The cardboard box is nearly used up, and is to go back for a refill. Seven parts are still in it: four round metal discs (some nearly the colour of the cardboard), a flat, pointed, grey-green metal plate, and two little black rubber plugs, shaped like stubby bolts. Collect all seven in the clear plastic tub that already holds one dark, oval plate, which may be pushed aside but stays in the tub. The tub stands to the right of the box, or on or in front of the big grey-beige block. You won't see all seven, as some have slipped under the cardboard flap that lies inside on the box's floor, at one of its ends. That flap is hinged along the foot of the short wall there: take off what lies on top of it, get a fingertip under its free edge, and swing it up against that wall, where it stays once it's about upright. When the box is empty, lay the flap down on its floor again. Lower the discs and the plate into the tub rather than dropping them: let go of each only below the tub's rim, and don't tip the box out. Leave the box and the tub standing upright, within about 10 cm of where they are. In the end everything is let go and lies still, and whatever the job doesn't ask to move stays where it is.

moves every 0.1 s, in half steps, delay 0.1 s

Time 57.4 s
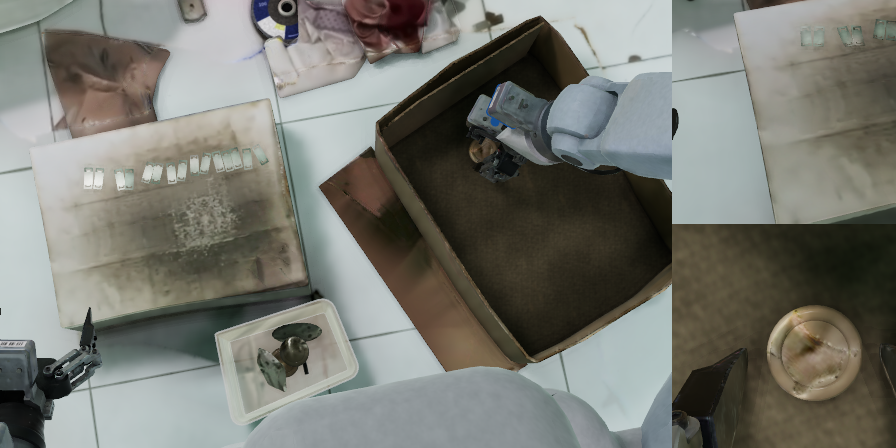C580 R552857338473596513543500590056e608706304 L418795279500556583600500500101e434710137

hold
R500500500500498500472
R500502500500498500472
R500500500500500500479
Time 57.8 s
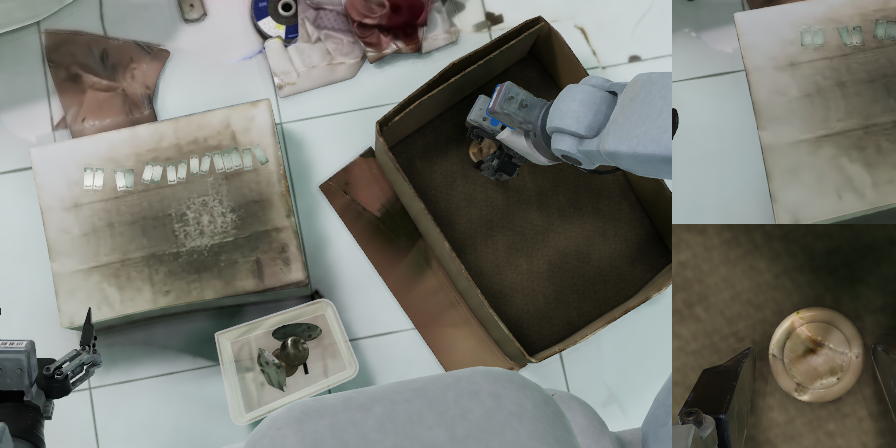C580 R551857338473595513543500590045e608706304 L418795279500556583600500500101e434710137

R500500500500500500490
R500500498500500500490
R500500498500500500490
R500488498
R498476498
R488448490
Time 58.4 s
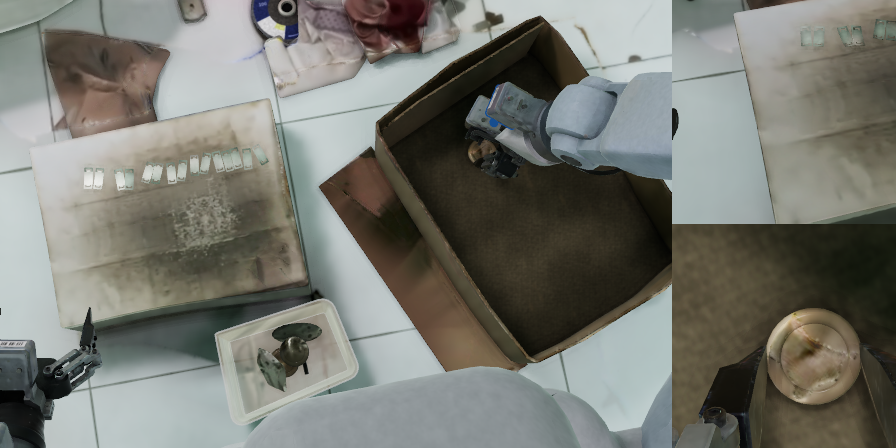C580 R551856337473596512543500590039e610703303 L418795279500556583600500500101e434710137

R477428482
R459402465
R449386455e551448474
R440378447e548452472
